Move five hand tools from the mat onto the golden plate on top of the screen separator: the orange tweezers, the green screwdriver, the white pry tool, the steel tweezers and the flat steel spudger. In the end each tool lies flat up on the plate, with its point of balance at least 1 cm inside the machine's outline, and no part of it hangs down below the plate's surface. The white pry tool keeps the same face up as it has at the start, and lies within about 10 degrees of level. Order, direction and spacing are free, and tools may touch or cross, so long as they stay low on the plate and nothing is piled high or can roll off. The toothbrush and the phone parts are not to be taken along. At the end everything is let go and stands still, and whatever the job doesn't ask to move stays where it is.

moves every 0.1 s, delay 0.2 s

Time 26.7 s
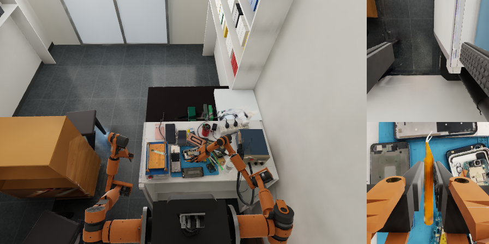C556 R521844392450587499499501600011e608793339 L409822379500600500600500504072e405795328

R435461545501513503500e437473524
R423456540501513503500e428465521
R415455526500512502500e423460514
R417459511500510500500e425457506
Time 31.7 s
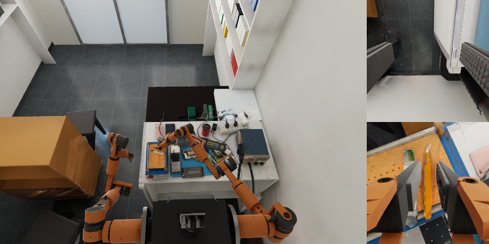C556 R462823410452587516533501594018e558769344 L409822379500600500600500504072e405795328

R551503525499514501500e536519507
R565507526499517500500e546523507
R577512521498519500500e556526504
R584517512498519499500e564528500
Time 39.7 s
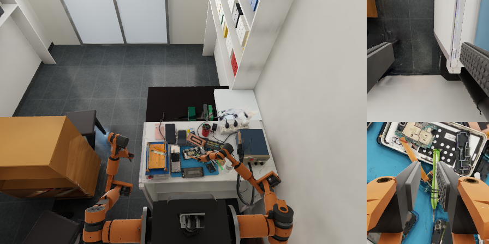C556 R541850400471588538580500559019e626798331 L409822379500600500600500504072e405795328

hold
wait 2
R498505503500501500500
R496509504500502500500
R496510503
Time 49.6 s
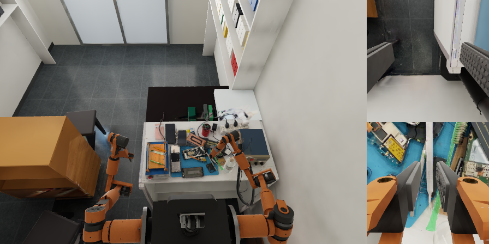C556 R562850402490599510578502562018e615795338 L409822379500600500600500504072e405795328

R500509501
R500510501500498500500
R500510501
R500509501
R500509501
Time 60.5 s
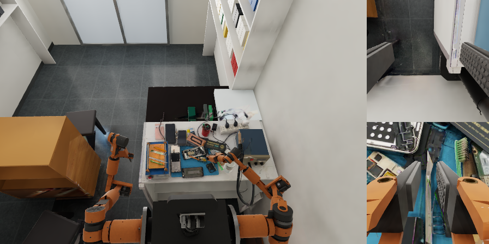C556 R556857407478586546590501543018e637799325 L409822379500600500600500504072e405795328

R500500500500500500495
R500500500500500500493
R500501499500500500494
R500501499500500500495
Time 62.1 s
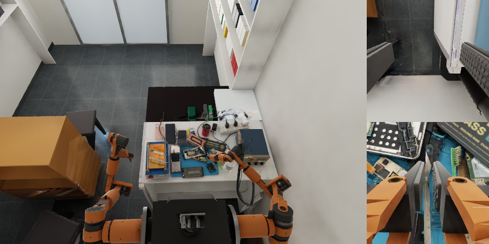C556 R556851407478586546590500543009e637797327 L409822379500600500600500504072e405795328

hold
R493497503500499500500e495500504
R475490513500496501500e480498514
R451482523501491502500e462496525
R428473527501487503500e445491533
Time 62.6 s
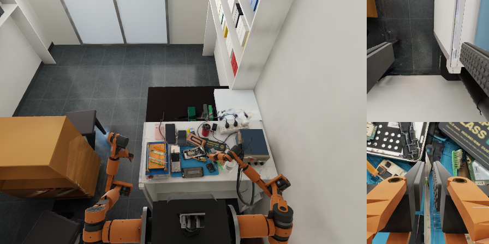C556 R552850409477586545589500545009e631796331 L409822379500600500600500504072e405795328

R409465525501484503500e430485537
R393459517501480502500e418477536
R387456504500477501500e414469530
R385456489500476501500e414464521
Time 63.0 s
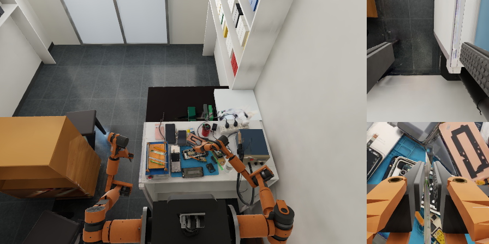C556 R515836419464584539575502566009e605790342 L409822379500600500600500504072e405795328

R391459475500476500500e420463511
R400465463501476499500e427464502
R418472459501479499500e440469496
R440482463500484499500e456476493
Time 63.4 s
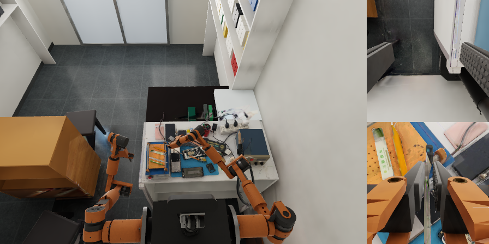C556 R470819408452584524546501589010e573776347 L409822379500600500600500504072e405795328

R465489476500491499500e474485495
R487495491500497500500e490495498
R497499498
hold
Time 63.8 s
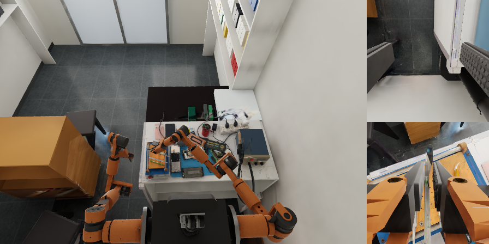C556 R453814397450585517532501595010e558769345 L409822379500600500600500504072e405795328

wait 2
R500506500
R500512501500500499500
R500508500
R500508500
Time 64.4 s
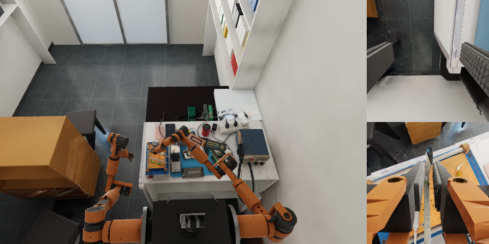C556 R453816397450585516532501595010e558769345 L409822379500600500600500504072e405795328

R500513500500500499500
R500509500
R500508500e494503494
R500511500499500499500e493504493
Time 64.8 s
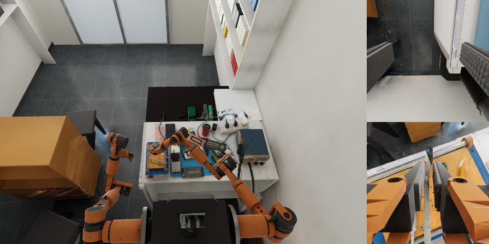C556 R453820397451586516532501595010e557770344 L409822379500600500600500504072e405795328

R500509499
R499507500
R500510500
R500509499
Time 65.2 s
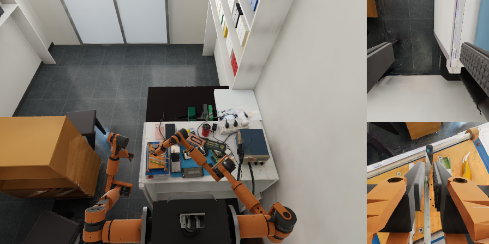C556 R453823397452586516532501595010e555771342 L409822379500600500600500504072e405795328

R500508500
R500509500
R500507500
R500504500
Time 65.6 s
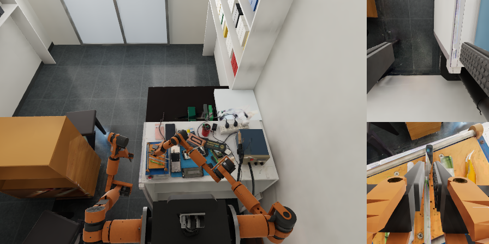C556 R453827397451586515532501595010e555772341 L409822379500600500600500504072e405795328

R500503500
R500502500500500499514
R500501500500500499510e496499497
R500500500500500500507
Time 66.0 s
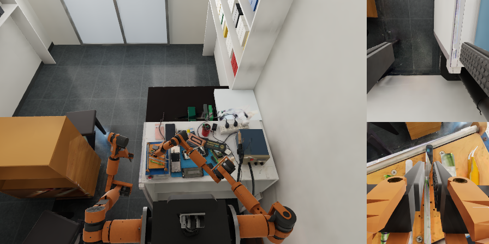C556 R453829397452586515533501595012e555773340 L409822379500600500600500504072e405795328

hold
hold
hold
R500494500
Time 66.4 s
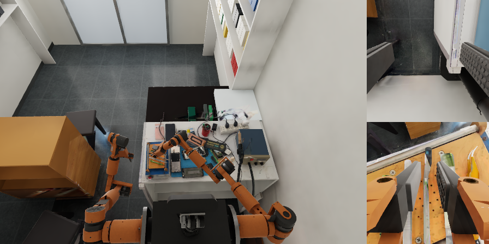C556 R453829397452586516533501595018e554773340 L409822379500600500600500504072e405795328

R500488500
R500491500
R500491500
R500488500501500501500
R500491501
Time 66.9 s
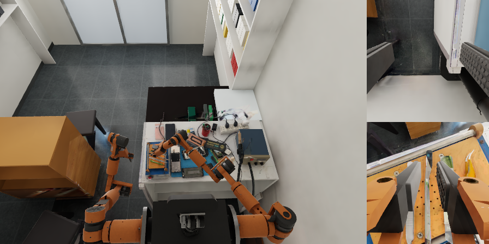C556 R453825397452587515532501595018e555772341 L409822379500600500600500504072e405795328

R500496501
hold
hold
hold
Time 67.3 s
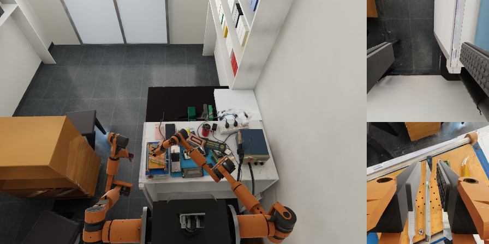C556 R453822397451586516532500595018e555772341 L409822379500600500600500504072e405795328

R507487497e505500503
R520463492499500499500e513498510
R523459492e513495511
R513479497e507498505
R502496500
hold
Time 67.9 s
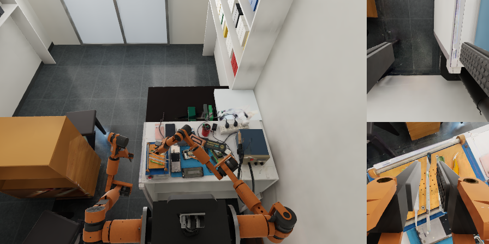C556 R460810395452586516532500595018e559771344 L409822379500600500600500504072e405795328

hold
hold
hold
hold
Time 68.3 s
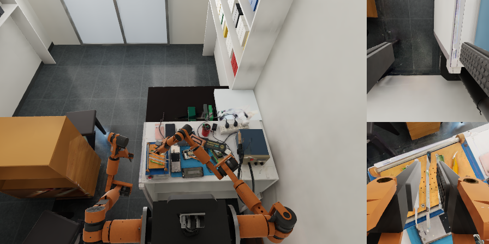C556 R460810395452586516532501595018e559771344 L409822379500600500600500504072e405795328

hold
hold
hold
hold
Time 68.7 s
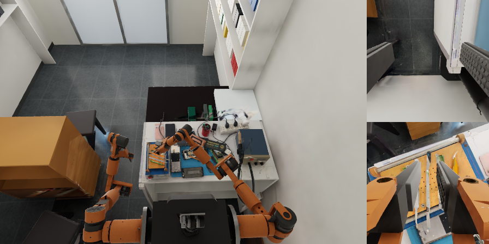C556 R460810394452586516532501595018e559771344 L409822379500600500600500504072e405795328

hold
hold
hold
hold
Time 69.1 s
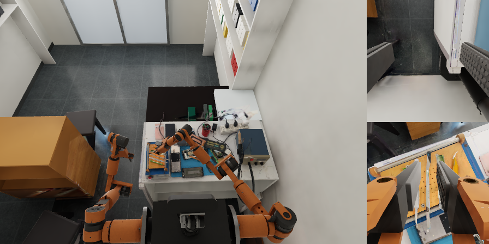C556 R460810394452586516532501595018e559771344 L409822379500600500600500504072e405795328

done
